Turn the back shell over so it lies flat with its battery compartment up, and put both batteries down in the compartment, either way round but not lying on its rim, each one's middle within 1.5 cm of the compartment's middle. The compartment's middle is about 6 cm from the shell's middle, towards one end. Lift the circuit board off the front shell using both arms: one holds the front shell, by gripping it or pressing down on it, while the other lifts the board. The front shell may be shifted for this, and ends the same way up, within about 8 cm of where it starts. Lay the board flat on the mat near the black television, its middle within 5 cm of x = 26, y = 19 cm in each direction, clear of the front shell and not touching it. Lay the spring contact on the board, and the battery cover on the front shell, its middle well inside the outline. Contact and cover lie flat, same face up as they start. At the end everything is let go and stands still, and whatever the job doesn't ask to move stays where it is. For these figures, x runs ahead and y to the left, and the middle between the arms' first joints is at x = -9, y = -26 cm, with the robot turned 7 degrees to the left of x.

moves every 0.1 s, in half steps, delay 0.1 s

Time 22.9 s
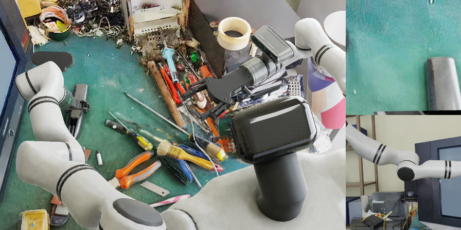C556 R515686376416507446445500584062e604666375 L435741413501590544600500497045e454660328

hold
hold
L500498500500500500514
L500496500500500500512
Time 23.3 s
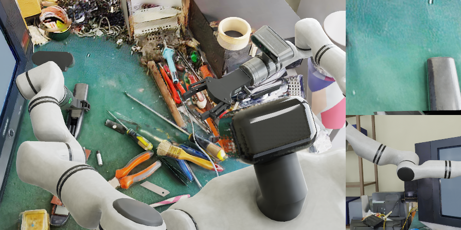C556 R515686376416507446445500584062e604666375 L435741413502590544600500497048e454660328

L501484498500500500508
L501474494
L506468471496496503500
L514468447493492501500
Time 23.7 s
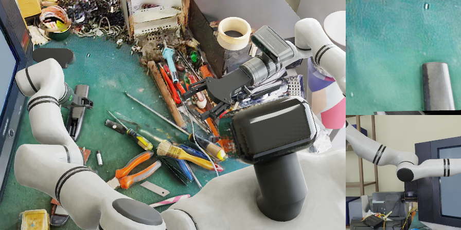C556 R515686376416507446445500584062e604666375 L437735411501590544600499498056e452662325

L511482454493494501500
L511496449493492501500
L521494439493490501500
L527500426490490502500
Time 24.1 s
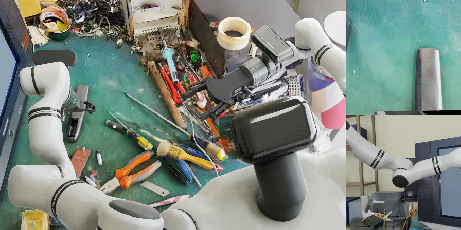C556 R515686376416507446445500584062e604666375 L442732399499592539600499506056e450668317

L514502456495496502500
L515502458496496500500
L521496443493490501500
L529498432491490500500
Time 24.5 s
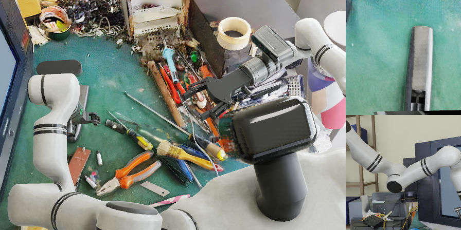C556 R515686376416507446445500584062e604666375 L446731390497593536599499511056e450672312

L517500459494494499500
L515500458494494499500
L523496444493490501500
L529498432491490500500
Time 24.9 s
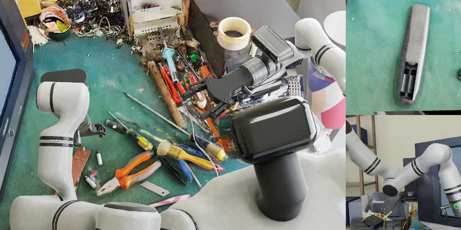C556 R515686376416507446445500584062e604666375 L450730380496595531598499517056e451675308

L517500459496496500500
L511500465496496500500
L516496461495494502500
L517498459495494502500
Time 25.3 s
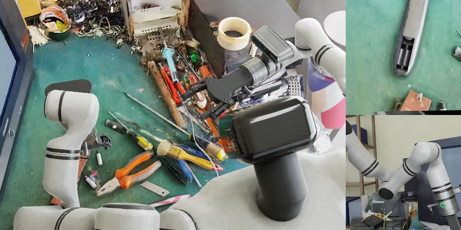C556 R515686376416507446445500584062e604666375 L454729371495596527598499522056e453677305

L514498469496494500500
L509500473
L508498480497498501500
L505500487
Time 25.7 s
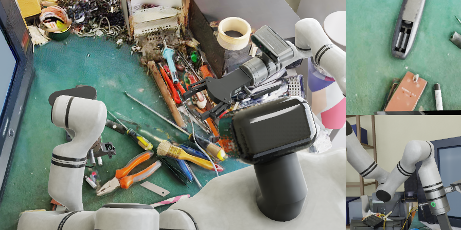C556 R515686376416507446445500584062e604666375 L457729365494597525597500525056e453679303

L503500490e485490494
L504500488498498499500e480488492
L500498487
L502498488499498502500
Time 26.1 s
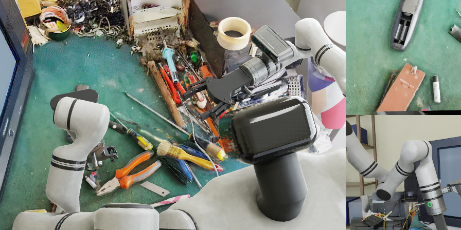C556 R515686376416507446445500584062e604666375 L458729363494597524596499527056e452678302

L503498486
L502500492e485490494
L500500496e484488496
L496498500
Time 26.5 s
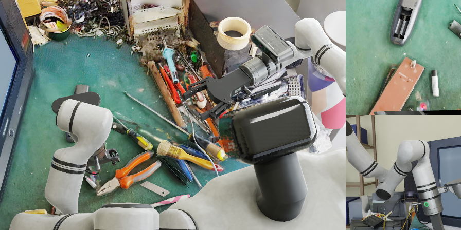C556 R515686376416507446445500584062e604666375 L459729361494597523596500527056e451677301

hold
hold
hold
L492516520500500500464
L486532540500498500464
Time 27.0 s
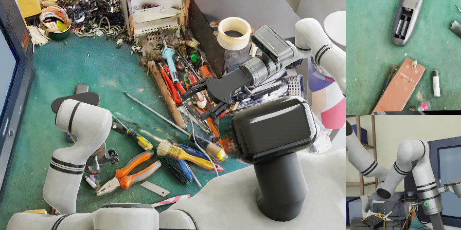C556 R515686376416507446445500584062e604666375 L458730363494597523596500527044e450677302

L490522531499498502477
L496520525500500500494
L495526527
L492528523
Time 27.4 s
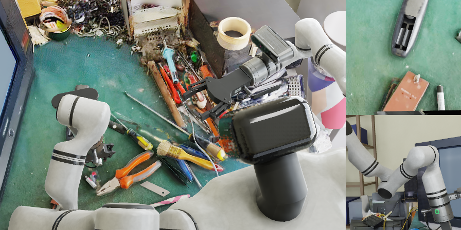C556 R515686376416507446445500584062e604666375 L456736369493597523596500528020e451677304

L496522520
L496518516
L499514515
L499512511
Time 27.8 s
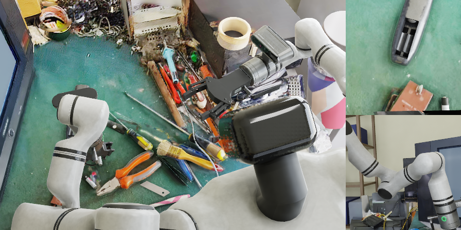C556 R515686376416507446445500584062e604666375 L455739372493597523596500528020e452677305

L501506507
L501508503
L501512503
L500516500
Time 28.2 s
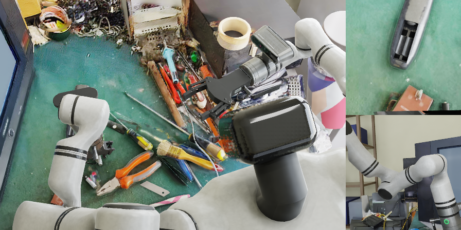C556 R515686376416507446445500584062e604666375 L455741373493597523596500528020e452677305

L500512500
L500506500
hold
hold
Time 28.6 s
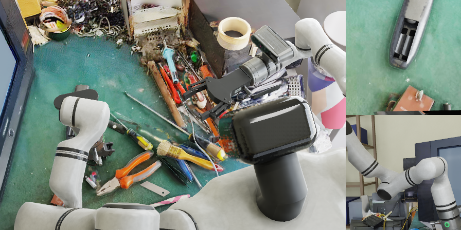C556 R515686376416507446445500584062e604666375 L455742373493597523596500528020e453677305

hold
L501502498500500500487
L500502500500500500487
L500500500500500500493
hold
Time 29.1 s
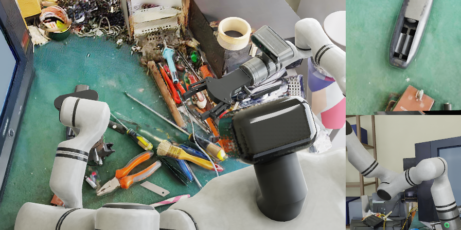C556 R515686376416507446445500584062e604666375 L455743373493597523596500528010e453677305

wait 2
L500486500
L500474500
L483460520500508500500
L466456534500514500500
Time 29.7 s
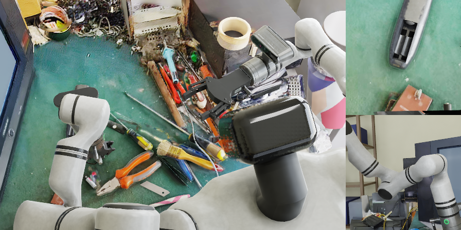C556 R515686376416507446445500584062e604666375 L454738374495597523597499525010e451675307

L450470548502516501500
L448490552502518501500
L447496554502518501500
L470494536502510501500
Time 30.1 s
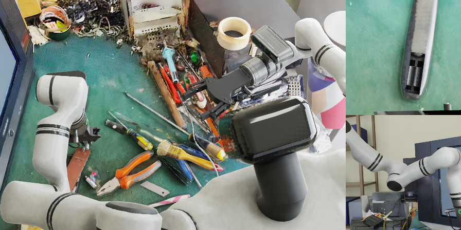C556 R515686376416507446445500584062e604666375 L444736384497597523599500511010e448668313

L472494533502508501500
L470500536501514498500
L464496538501510498500
L474496532500508500500
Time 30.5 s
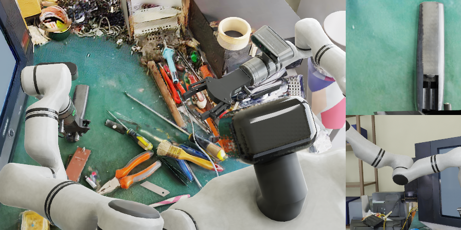C556 R515686376416507446445500584062e604666375 L438736390499597523600500503010e447662319

L482496526502508501500
L492496516
L492500511
L490506511501502498500
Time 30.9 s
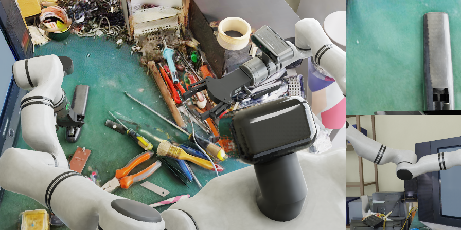C556 R515686376416507446445500584062e604666375 L435736393500597523600500499010e448659323

L492506511
L492504511500502500500
L493504512502504501500
L497504510
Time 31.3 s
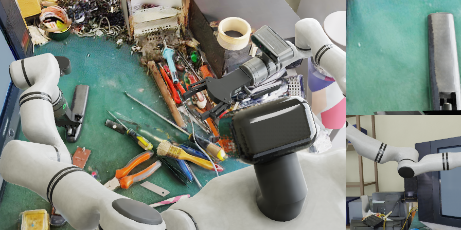C556 R515686376416507446445500584062e604666375 L433738395500597524600501497010e449657325

L499508502
L502506501
hold
hold
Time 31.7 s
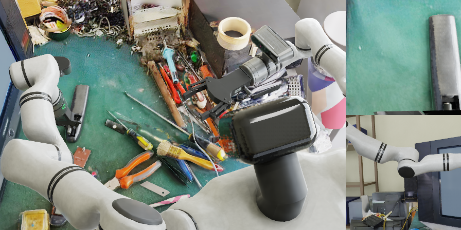C556 R515686376416507446445500584062e604666375 L433739396500597524600501497010e449657326

hold
hold
L502498501501500498511
L502496501501500498511
L504490493500496500508
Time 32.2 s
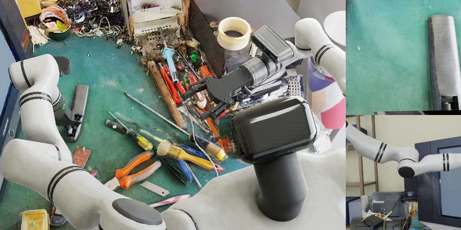C556 R515686376416507446445500584062e604666375 L433739396501597525600500497018e449658325

L506484485498494499500
L513484462497484501500
L521482443499472502500
L513494457499484502500
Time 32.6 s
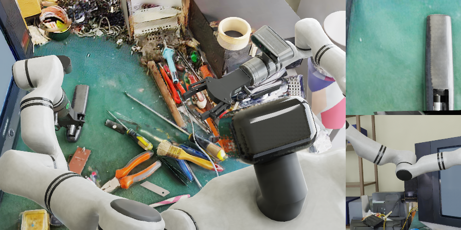C556 R515686376416507446445500584062e604666375 L438734390498597525600500509019e447661320

L515500454497484501500
L526494446500474500500
L522500450498482499500
L521500448497480501500
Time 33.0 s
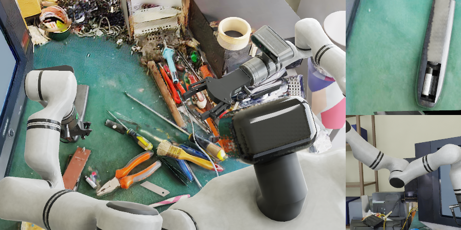C556 R515686376416507446445500584062e604666375 L442733380494597524597499525019e446668311

L528492442499472502500
L525498448497480501500
L522498449497480501500
L528492442500472500500
